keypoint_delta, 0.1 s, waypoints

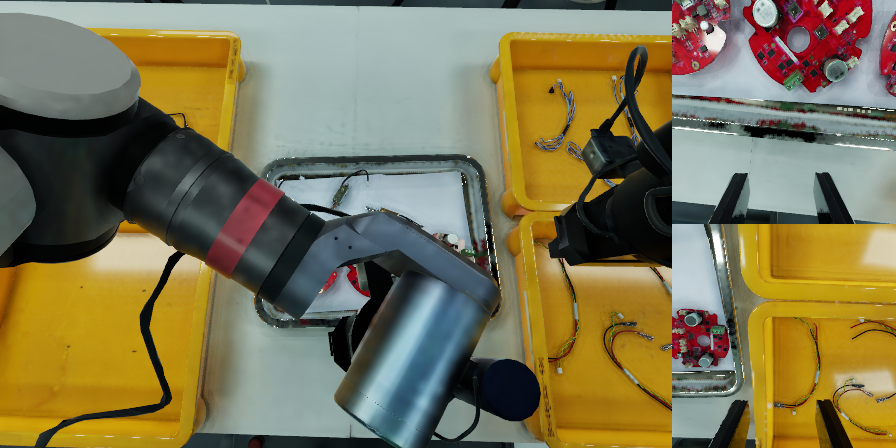R 285 451 106, 0 100 -1, 100 0 1, 47. L 51 518 4, -1 100 1, 99 1 13, 47. Camera 589, -1 96 29, 100 1 0

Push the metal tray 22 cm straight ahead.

R500500500496500500505500500 L497507494507500489497501502
